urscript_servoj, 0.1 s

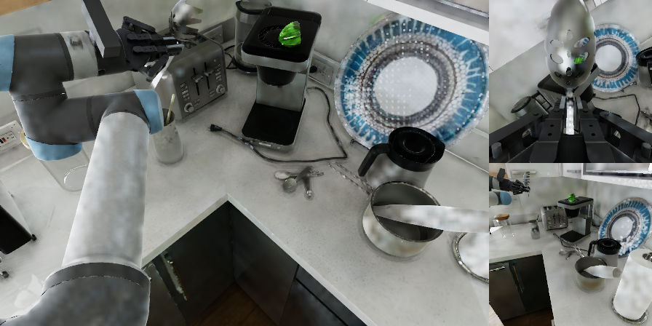R joints -124 -72 79 -160 -150 54, 444 519 434, 97 -12 -23, -22 -85 -48, 10. Camera 141 6 760, 45 46 -77, 71 -70 0
servoj([-2.1603, -1.2497, 1.3841, -2.7954, -2.6204, 0.9459])
rq_move(225)

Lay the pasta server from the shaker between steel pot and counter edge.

servoj([-2.1609, -1.2955, 1.4081, -2.7597, -2.6066, 0.9940])
rq_move(255)
